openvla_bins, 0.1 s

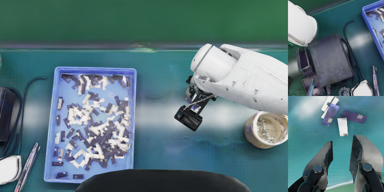R 162 -7 975, -1 25 97, -83 -55 13, 22. L -448 8 713, 32 -58 75, 93 36 -11, 120. Camera 984, 0 -26 -97

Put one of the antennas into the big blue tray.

128 127 129 127 128 126 45 128 128 128 128 128 128 255
